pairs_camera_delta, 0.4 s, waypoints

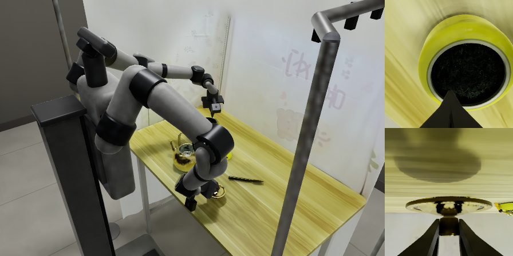R 90 232 1228, 57 28 77, -64 -44 64, 18. L 98 -64 1558, 1 83 56, -99 8 -10, 0. Camera 945, 0 -83 -56

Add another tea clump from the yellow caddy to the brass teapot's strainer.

R: position x=+0 y=+0 z=+0 rotation rx=+0.0 ry=-0.8 rz=-0.3 grip=-18 | L: position x=-1 y=-2 z=+0 rotation rx=+0.3 ry=-0.3 rz=+0.2
